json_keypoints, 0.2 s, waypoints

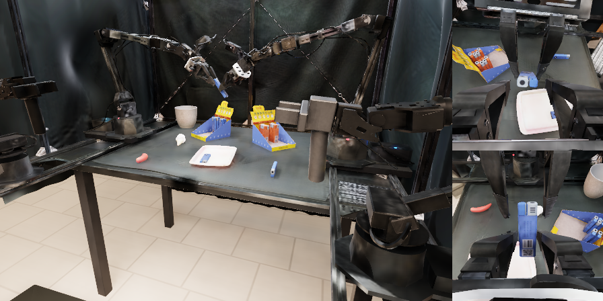R 2 -3 254, 1 81 -59, 100 -1 0, 25. L 2 29 275, 0 -81 -58, -100 -5 6, 46. Camera -979 -378 350, 89 33 -32, 35 -94 0
{"right": {"points": [1.4, -100.1, 325.3, -20.1, -3.1, 254.4, 24.6, -3.6, 254.3]}, "left": {"points": [1.4, 126.5, 344.4, -30.9, 27.2, 276.8, 34.6, 30.2, 272.9]}}

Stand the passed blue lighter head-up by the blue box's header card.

{"right": {"points": [2.0, -99.5, 323.7, -7.0, -3.0, 252.2, 13.3, -3.3, 252.1]}, "left": {"points": [1.4, 126.6, 344.2, -31.5, 27.3, 276.6, 35.3, 30.4, 272.6]}}
